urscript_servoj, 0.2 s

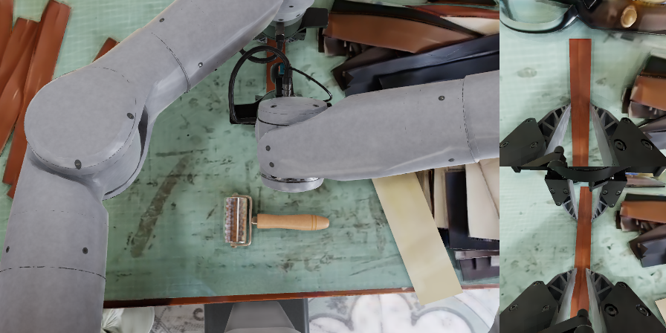R joints 6 -64 -34 -115 149 -13 -62, 388 -36 37, 43 0 -90, -2 -100 -1, 13. L joints 14 -92 5 -44 -161 44 73, 491 -42 13, 0 1 -100, -4 -100 -1, 29. Camera 155 12 909, 15 -1 -99, -4 -100 0
servoj([0.1030, -1.1227, -0.5872, -2.0042, 2.6023, -0.2324, -1.0771]) # right
rq_move(215) # right
servoj([0.2428, -1.5990, 0.0811, -0.7721, -2.8045, 0.7685, 1.2654]) # left
rq_move(165) # left

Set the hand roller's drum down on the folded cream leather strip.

servoj([0.1628, -1.0295, -0.6479, -2.1457, 2.4851, -0.1713, -1.0010]) # right
rq_move(193) # right
rq_move(209) # left
